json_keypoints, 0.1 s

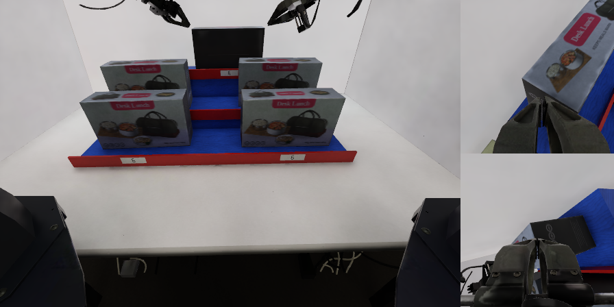R 679 -126 276, 52 68 -51, -29 -41 -86, 0. L 673 158 276, 53 -65 -55, -81 -57 -10, 0. Camera -95 5 317, 80 1 -60, 1 -100 -1
{"right": {"points": [616.5, -207.6, 337.4, 682.4, -121.4, 285.0, 676.5, -129.7, 267.8]}, "left": {"points": [610.0, 236.6, 341.2, 665.0, 152.5, 274.7, 681.2, 164.0, 276.7]}}

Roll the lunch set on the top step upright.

{"right": {"points": [619.4, -202.1, 296.2, 679.8, -115.1, 238.9, 674.1, -124.4, 222.2]}, "left": {"points": [614.2, 233.3, 301.1, 663.2, 149.2, 230.2, 680.3, 159.3, 232.8]}}
